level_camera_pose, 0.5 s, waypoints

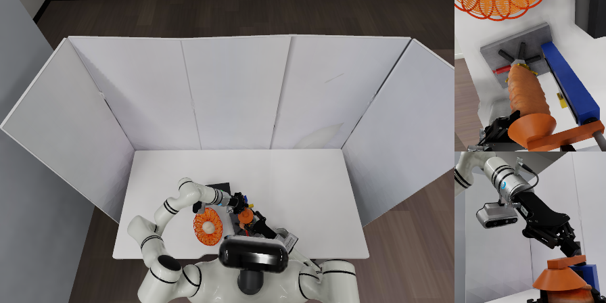R 69 1136 365, -76 -17 63, 63 6 78, 52. L 55 1079 397, 64 76 9, 7 -18 98, 0. Camera 1311, -2 85 53, 100 2 0
R517784341424483563563506578052 L514770349564576509507482598000

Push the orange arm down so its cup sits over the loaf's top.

R517784341424483563563506577040 L510769348564577509507482598000
